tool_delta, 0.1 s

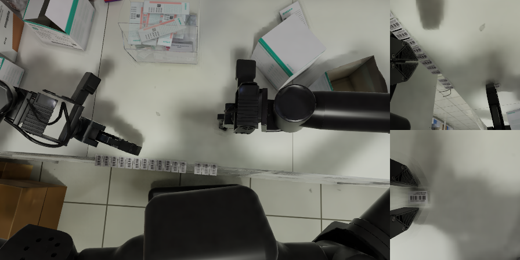R 112 836 162, 0 100 0, 100 0 -8, 33. L -161 771 85, 70 66 -26, 59 -75 -31, 2. Camera 849, 0 98 18, 100 0 0

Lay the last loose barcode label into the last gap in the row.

R499500503500500500501 L500500500500500500501
